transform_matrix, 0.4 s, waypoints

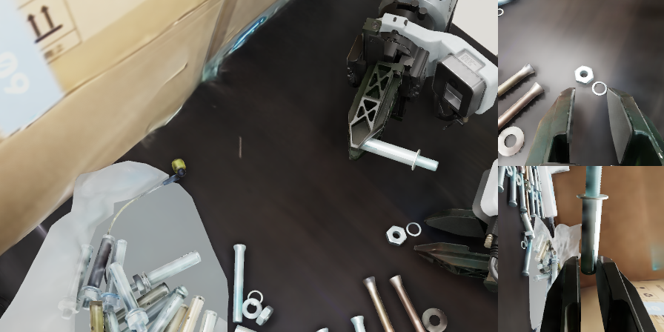R 271 -131 101, 90 44 -1, 8 -13 99, 10. L 245 -47 19, 34 -74 -57, -92 -39 -4, 24. Camera 503 12 562, -29 -35 -89, -77 64 0
right matrix: -0.436 0.077 0.896 0.271 0.887 -0.130 0.443 -0.131 0.150 0.989 -0.011 0.101; gripper: 0.010
left matrix: 0.194 -0.919 0.344 0.245 -0.541 -0.393 -0.744 -0.047 0.819 -0.041 -0.573 0.019; gripper: 0.024

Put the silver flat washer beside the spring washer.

right matrix: -0.437 0.078 0.896 0.271 0.887 -0.129 0.443 -0.131 0.150 0.989 -0.012 0.101; gripper: 0.000
left matrix: -0.134 -0.918 0.374 0.236 -0.478 -0.271 -0.836 -0.044 0.868 -0.291 -0.402 0.068; gripper: 0.025
